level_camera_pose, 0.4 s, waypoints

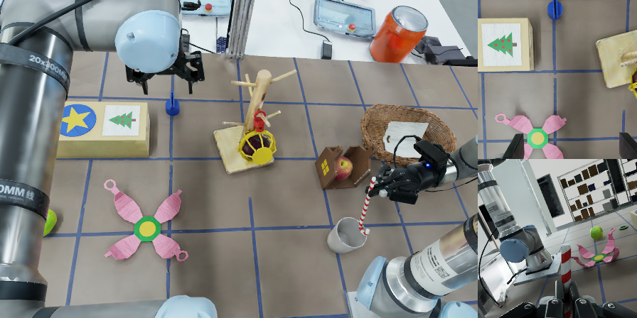R 432 712 355, -95 9 -31, -26 36 90, 9. L -71 568 489, 4 100 5, 99 -5 10, 88. Camera 954, 12 86 50, 99 -14 0
R608678339405509469474536590009 L482642372504600505599495510088

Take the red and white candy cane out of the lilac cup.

R630673337434567467472520594000
